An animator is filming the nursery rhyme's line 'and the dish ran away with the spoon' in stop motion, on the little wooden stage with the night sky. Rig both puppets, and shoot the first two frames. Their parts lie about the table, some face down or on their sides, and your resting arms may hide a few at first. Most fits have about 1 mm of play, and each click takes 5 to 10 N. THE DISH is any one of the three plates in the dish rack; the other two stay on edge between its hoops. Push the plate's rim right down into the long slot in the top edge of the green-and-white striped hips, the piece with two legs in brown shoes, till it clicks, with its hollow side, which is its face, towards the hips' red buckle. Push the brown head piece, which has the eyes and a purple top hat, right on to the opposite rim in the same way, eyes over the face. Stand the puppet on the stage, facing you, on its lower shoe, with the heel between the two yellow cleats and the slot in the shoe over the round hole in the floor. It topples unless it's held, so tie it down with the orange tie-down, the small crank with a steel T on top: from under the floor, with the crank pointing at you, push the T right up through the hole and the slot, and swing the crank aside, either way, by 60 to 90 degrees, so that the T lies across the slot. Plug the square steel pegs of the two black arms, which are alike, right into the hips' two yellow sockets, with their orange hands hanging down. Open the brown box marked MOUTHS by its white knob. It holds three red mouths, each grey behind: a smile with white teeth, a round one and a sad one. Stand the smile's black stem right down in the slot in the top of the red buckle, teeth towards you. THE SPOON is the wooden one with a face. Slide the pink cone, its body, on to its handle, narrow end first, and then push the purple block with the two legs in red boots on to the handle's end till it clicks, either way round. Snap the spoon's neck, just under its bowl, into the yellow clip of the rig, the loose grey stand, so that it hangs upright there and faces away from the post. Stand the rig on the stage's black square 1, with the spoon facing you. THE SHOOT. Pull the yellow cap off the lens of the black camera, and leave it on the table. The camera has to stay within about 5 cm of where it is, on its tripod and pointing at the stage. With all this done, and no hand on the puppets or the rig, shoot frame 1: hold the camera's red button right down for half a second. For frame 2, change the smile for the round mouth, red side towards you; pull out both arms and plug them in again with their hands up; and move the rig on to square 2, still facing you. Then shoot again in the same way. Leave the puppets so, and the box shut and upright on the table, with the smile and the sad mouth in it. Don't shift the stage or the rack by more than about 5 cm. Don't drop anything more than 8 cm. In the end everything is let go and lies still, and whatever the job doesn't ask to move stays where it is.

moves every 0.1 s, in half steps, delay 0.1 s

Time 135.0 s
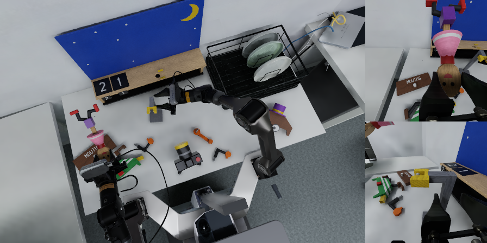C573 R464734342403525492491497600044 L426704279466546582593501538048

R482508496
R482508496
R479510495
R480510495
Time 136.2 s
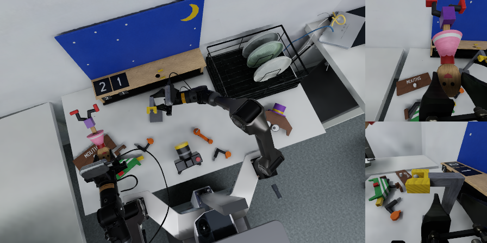C573 R460736342404526493492498600044 L426704279466546582593501538048

hold
hold
R500500500500500500460
R500500500500500500460
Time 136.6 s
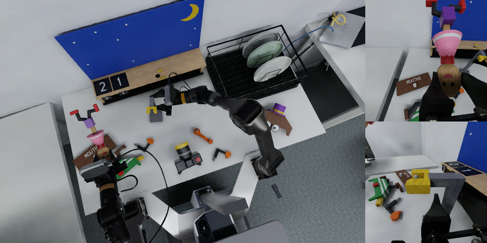C573 R460736342404526493492498600037 L426704279466546582593501538048

R500500500500500500470
R502500501500500500485
R500500500502500501485
R500500500502500501485
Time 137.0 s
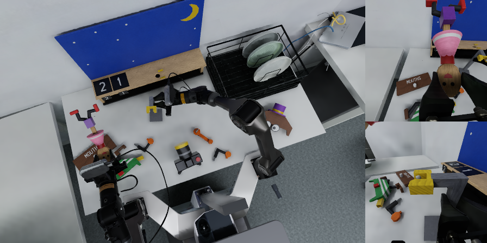C573 R460736341404526492492499600016 L426704279466546582593501538048

hold
hold
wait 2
R500472500 L516488503500512511490
R500444500 L532478505501524522490
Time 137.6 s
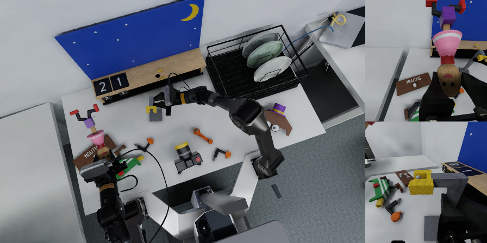C573 R459736341404526493492499600016 L427703279466545582593502537048

R497418508500506506490 L540472508500532530490
R495394513502510513490 L538468507501532534490
R492388512504508518490 L528472505501526528490
R492378518505512523490 L524474504502522526490
